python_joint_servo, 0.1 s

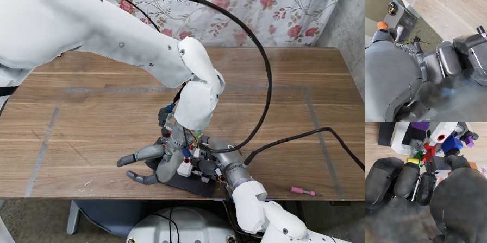R joints -62 -59 -46 -158 -10 -63 -18, 384 -40 151, 26 53 -81, -91 41 -2, 21, tips -49 -138 238, -49 -169 238, -18 -133 140, 0 -134 138, 15 -145 126. L joints -75 -3 138 -100 -29 -47 -59, 291 133 275, 17 94 -29, -5 -29 -96, 38, tips -64 140 220, -65 188 220, -27 150 121, -12 153 121, 8 162 108. Camera 32 1 866, 55 -1 -84, -1 -100 0
right.servo_j([-1.089, -1.038, -0.795, -2.764, -0.176, -1.107, -0.315])
right.gripper.move(0.021)
right.move_thumb(-0.049, -0.138, 0.238)
right.move_index(-0.049, -0.169, 0.238)
right.move_middle(-0.018, -0.133, 0.140)
right.move_ring(0.000, -0.134, 0.138)
right.move_little(0.015, -0.145, 0.126)
left.servo_j([-1.307, -0.052, 2.401, -1.752, -0.510, -0.823, -1.032])
left.gripper.move(0.038)
left.move_thumb(-0.064, 0.140, 0.220)
left.move_index(-0.065, 0.188, 0.220)
left.move_middle(-0.027, 0.150, 0.121)
left.move_ring(-0.012, 0.153, 0.121)
left.move_little(0.008, 0.162, 0.108)

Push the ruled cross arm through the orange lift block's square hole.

right.servo_j([-1.069, -1.015, -0.837, -2.760, -0.206, -1.131, -0.323])
right.gripper.move(0.001)
right.move_index(-0.048, -0.169, 0.238)
left.gripper.move(0.041)
left.move_thumb(-0.065, 0.140, 0.220)
left.move_index(-0.064, 0.187, 0.220)
